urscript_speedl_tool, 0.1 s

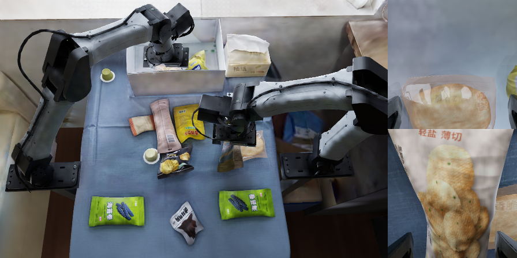R 110 819 299, 0 100 0, 100 0 -8, 70. L -82 824 564, 5 99 15, 100 -4 -4, 92. Camera 860, 0 92 38, 100 0 0

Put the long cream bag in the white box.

speedl(in_tool([0.000, 0.000, 0.000, 0.00, 0.00, 0.00]), a=5) # right
rq_move(89) # right
speedl(in_tool([0.042, -0.016, -0.228, -0.01, 0.10, -0.07]), a=5) # left
rq_move(14) # left
